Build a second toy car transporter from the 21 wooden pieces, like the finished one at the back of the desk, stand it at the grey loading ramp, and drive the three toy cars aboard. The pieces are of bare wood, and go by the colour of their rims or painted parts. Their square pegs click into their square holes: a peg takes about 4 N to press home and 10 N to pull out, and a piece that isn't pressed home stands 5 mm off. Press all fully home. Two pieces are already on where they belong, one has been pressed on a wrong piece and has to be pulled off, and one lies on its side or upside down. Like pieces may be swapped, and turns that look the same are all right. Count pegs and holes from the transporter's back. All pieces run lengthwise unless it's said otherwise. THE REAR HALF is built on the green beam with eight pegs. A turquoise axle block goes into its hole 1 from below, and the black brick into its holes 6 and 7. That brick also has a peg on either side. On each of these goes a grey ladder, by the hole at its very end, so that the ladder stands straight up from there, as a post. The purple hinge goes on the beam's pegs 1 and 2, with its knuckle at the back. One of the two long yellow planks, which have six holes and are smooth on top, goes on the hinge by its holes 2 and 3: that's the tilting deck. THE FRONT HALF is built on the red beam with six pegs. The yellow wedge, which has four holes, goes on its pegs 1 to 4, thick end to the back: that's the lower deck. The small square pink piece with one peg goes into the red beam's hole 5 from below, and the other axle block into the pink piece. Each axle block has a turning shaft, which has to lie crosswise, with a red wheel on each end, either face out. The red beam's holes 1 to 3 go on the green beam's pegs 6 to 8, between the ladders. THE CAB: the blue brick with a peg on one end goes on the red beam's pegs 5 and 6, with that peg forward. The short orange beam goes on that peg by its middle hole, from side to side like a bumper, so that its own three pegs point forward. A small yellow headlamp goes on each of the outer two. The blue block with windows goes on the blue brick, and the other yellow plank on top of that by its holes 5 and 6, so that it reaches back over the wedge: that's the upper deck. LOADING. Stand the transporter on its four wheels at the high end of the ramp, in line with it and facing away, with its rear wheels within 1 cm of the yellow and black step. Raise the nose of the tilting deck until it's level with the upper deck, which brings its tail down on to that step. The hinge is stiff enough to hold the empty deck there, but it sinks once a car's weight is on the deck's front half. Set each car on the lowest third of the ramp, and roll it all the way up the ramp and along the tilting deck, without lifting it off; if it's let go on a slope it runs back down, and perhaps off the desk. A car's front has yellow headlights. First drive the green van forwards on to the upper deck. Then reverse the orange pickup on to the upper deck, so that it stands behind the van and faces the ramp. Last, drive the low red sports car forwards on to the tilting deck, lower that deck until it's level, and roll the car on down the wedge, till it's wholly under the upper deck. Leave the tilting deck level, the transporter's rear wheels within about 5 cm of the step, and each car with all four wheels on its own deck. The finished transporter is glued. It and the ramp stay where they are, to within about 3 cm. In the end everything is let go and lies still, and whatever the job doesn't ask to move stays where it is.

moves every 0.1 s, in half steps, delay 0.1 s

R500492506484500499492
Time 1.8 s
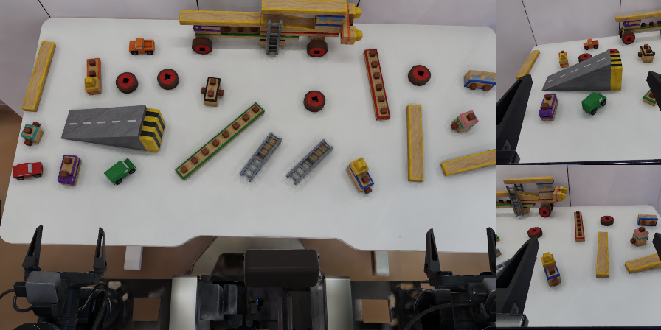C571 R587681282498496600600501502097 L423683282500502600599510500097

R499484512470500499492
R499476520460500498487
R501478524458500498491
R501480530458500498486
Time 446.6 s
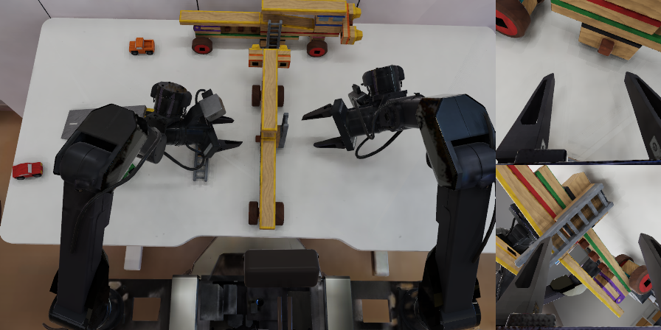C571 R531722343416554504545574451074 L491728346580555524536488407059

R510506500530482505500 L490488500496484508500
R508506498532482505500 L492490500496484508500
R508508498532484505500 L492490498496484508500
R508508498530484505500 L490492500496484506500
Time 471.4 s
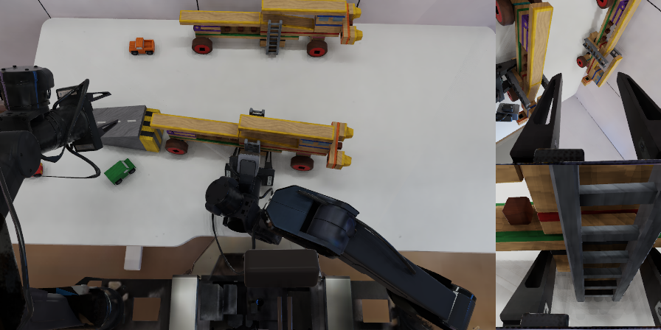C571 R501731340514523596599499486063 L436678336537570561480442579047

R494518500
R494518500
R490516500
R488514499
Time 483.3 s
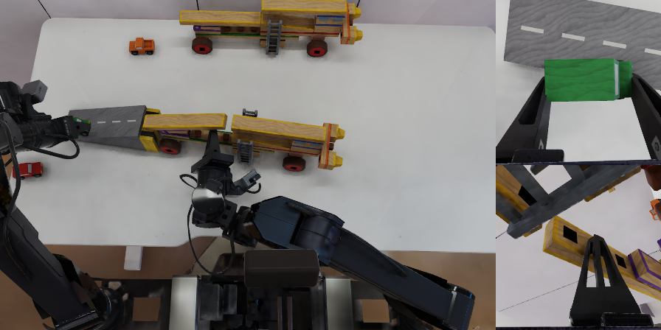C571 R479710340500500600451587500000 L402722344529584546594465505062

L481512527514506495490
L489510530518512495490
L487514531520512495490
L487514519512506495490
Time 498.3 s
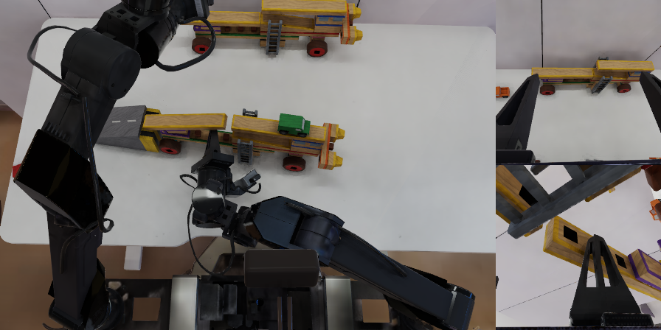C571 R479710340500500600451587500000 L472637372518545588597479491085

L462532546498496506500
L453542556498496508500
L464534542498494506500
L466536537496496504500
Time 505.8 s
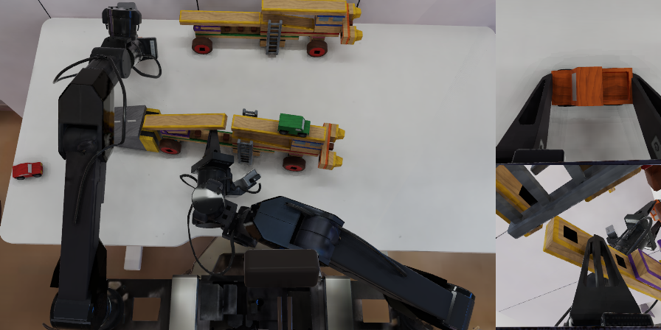C571 R479710340500500600451587500000 L429736409497574567600500504062

L502470498
L500438496
L493404482500502500490
L487374473506504500490
L480368455506504500490
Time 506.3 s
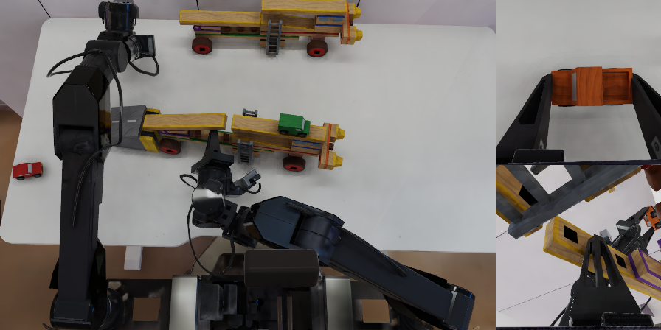C571 R479710340500500600451587500000 L429727405497577564600501503062

L473380443502504500490
L465396428500506500490
L463404422502506500490
L465424424502504500490
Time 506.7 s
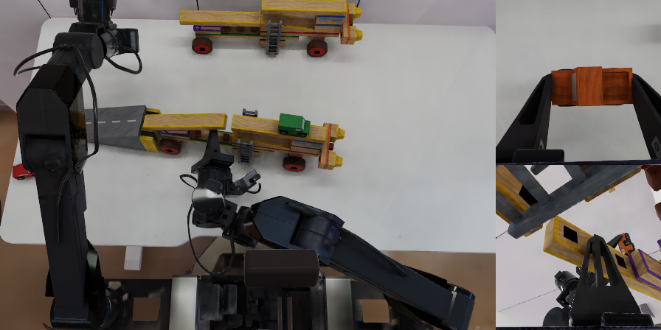C571 R479710340500500600451587500000 L425707393500577563600501498062

L469440435504504498490
L473454437502506498490
L478472459
L478476459504502500490
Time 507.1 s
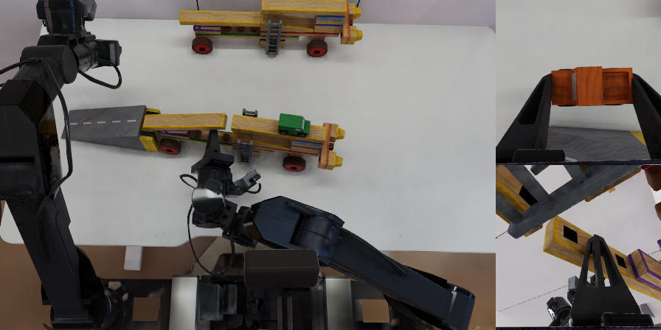C571 R479710340500500600451587500000 L420698380503578563600500495062

L476484445504506500490
L469486429
L476482455
L478494457504502500490
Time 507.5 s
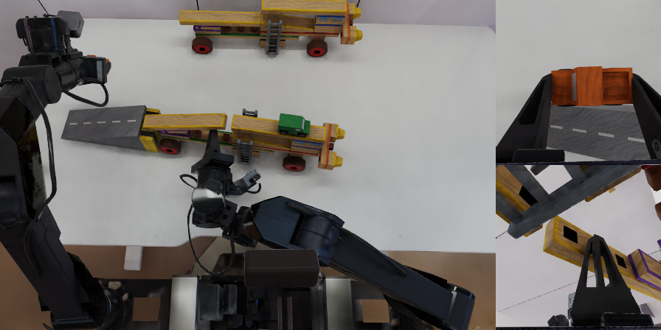C571 R479710340500500600451587500000 L416697369505578563600500492062

L476510449504506500490
L469520431502504500490
L478506457
L480514461504502500490
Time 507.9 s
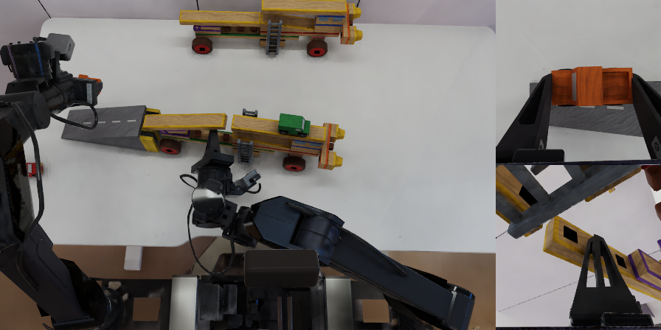C571 R479710340500500600451587500000 L413700359507577563599500489062

L480524457506506500490
L473540439
L480524461
L481526467502502500490
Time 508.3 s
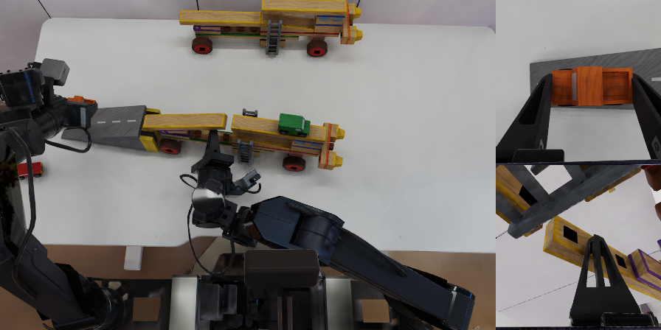C571 R479710340500500600451587500000 L410706350509577563599500486062

L483534467506504500490
L478552451504502498490
L483536467
L483538471
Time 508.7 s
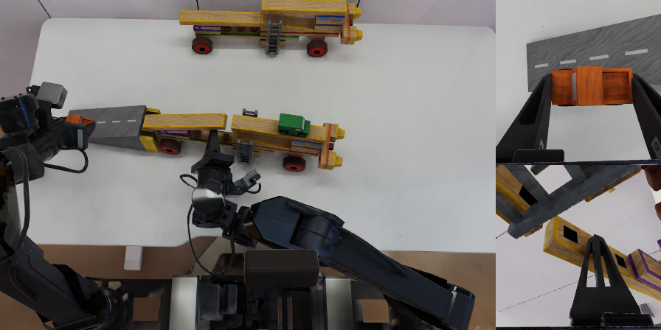C571 R479710340500500600451587500000 L407713343511576565599500483062

L485548473504502500490
L484564463
L487546473
L491538484500500500490
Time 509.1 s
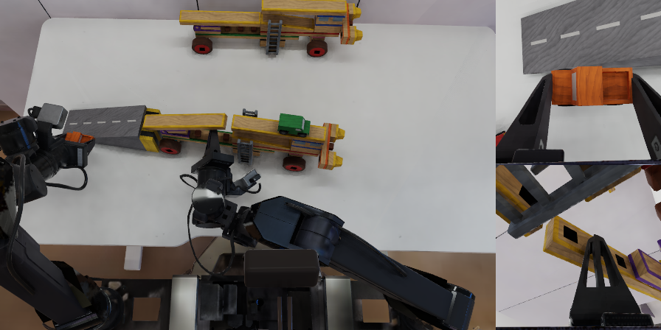C571 R479710340500500600451587500000 L405723337512575565598500482062

L492532494
L492538490
L494534490
L494524494
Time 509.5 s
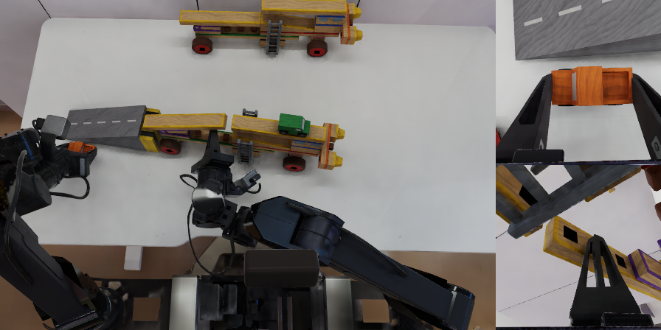C571 R479710340500500600451587500000 L404729335512575565598500482062

L496518498
L496516502
L496514504
L496514502
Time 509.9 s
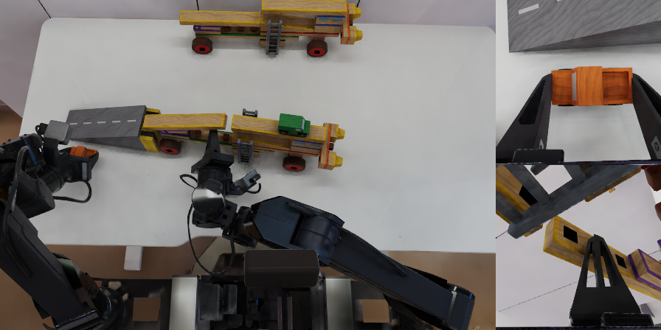C571 R479710340500500600451587500000 L404733334512575565598500482062

L498514502
L498512502
L498506502
L498500502
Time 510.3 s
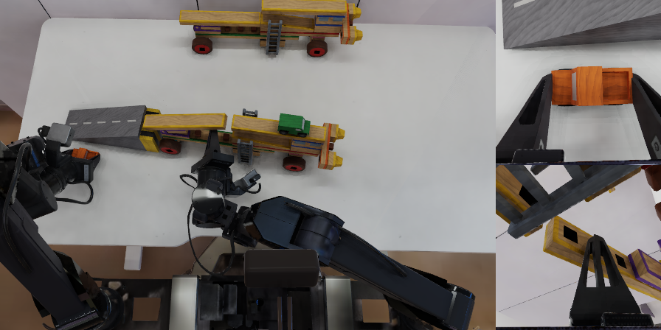C571 R479710340500500600451587500000 L404736334512575565598500482062

hold
hold
hold
L498500502502502500517
L498500502502502500517
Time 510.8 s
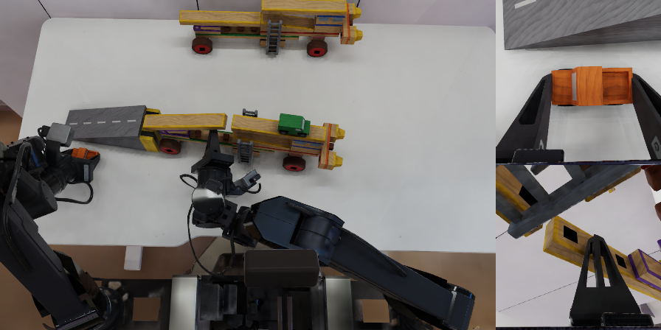C571 R479710340500500600451587500000 L404736334512574566598500482062

L498500500500500500515
hold
hold
hold
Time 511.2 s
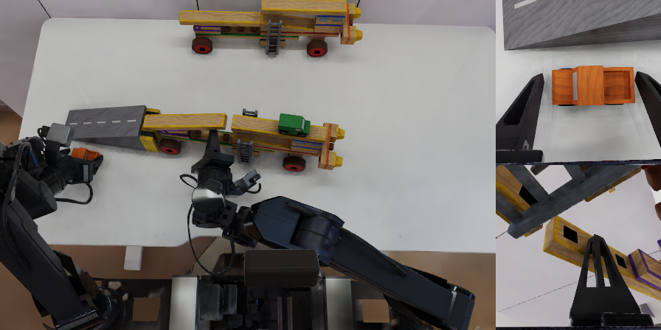C571 R479710340500500600451587500000 L403736334512574566598500481077

hold
L500474500
L500448500
L496416504494500504506
L494406504484498507506
L494426508484498507506
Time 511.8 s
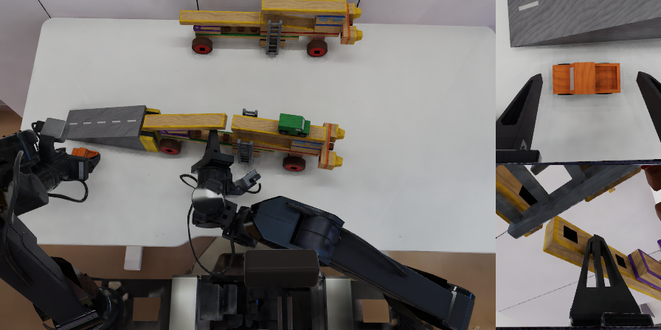C571 R479710340500500600451587500000 L403728332512579560598498482081

L500454510488502505500
L502486504492502502500
L502494502
L502496502
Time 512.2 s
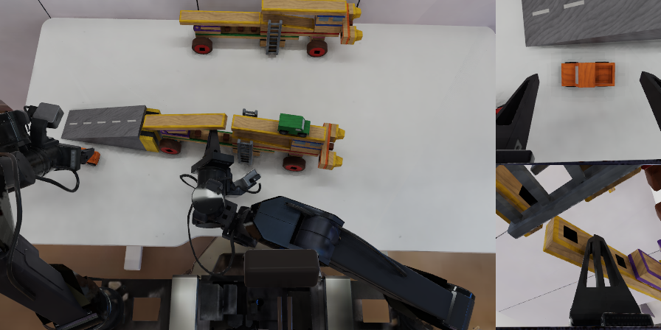C571 R479710340500500600451587500000 L403720333510584553599499483085

L502498502
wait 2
L502524500
L504548500
L506548494
L506548490494500498500
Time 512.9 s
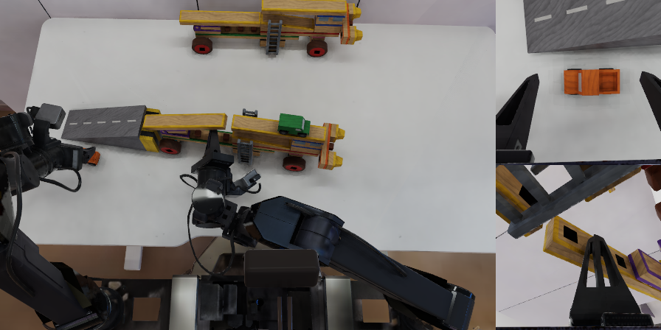C571 R479710340500500600451587500000 L403724334509583555598501482085

L502540498
L502542496
L502538494
L502528496
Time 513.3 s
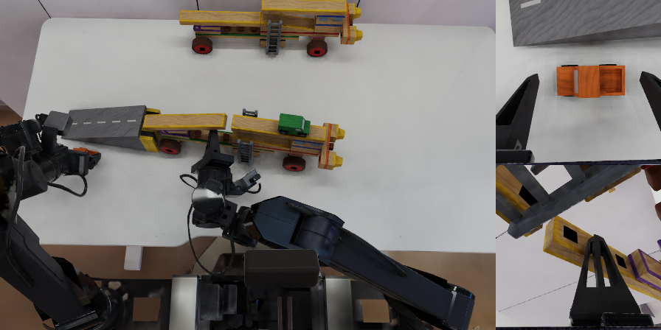C571 R479710340500500600451587500000 L403731334510583554598500482085

L502524496
L502522496
L500522496
L500520496
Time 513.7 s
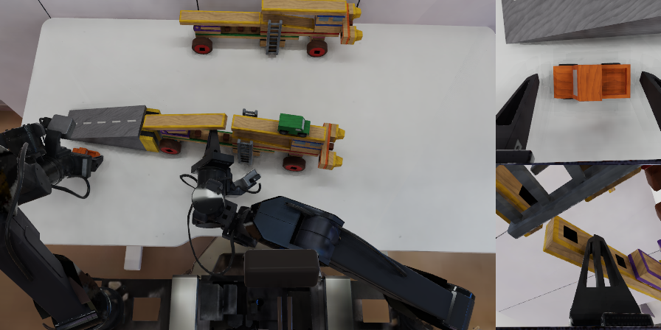C571 R479710340500500600451587500000 L403734333510583554598500482085

L500518496
L500516496
L500512496496500500460
L500508496496500500460
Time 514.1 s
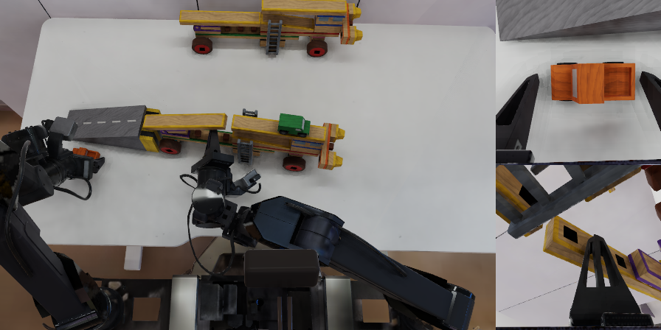C571 R479710340500500600451587500000 L403737333510584554598500482079

L500504498498500500460
L500502500500500500460
L500502500500500500460
L502504500500500500460
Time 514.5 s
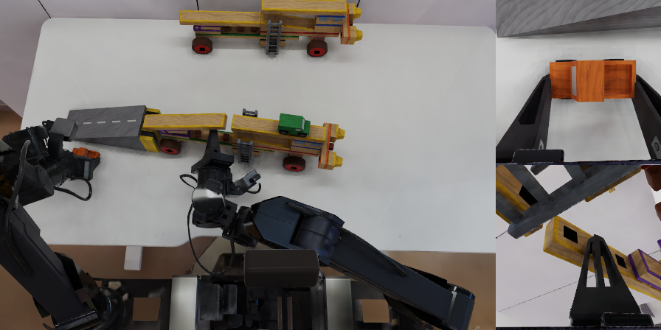C571 R479710340500500600451587500000 L403737333510584553598500482062

hold
hold
hold
hold
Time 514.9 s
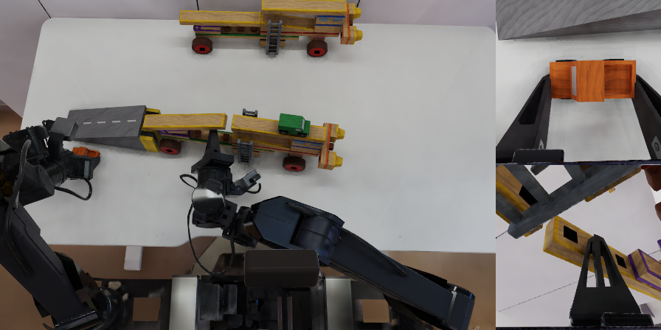C571 R479710340500500600451587500000 L403737333510584554598500482062

L498472500
L498444500498500496490
L483430523499498482490
L468428553503496472490
L453452566499492468490
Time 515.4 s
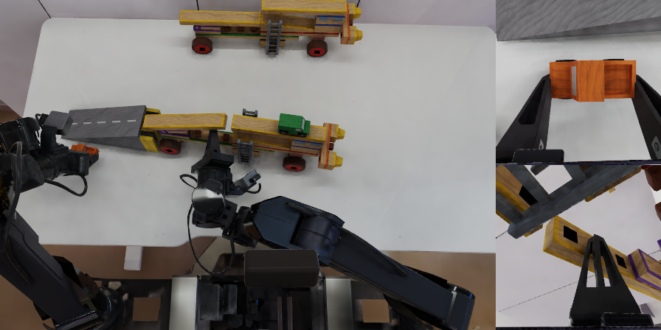C571 R479710340500500600451587500000 L404730334518585549598490482062

L459472564497492468490
L470488543499494480490
L480498537501494484490
L488500538501496484490
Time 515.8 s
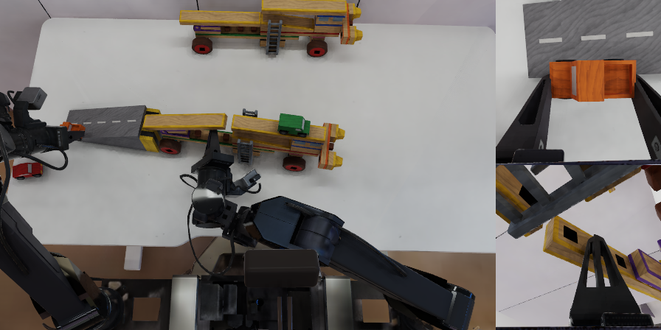C571 R479710340500500600451587500000 L398726344532581549595472485062

L486502539501496486490
L487502531501496486490
L489498522502498492490
L491504514502498496490
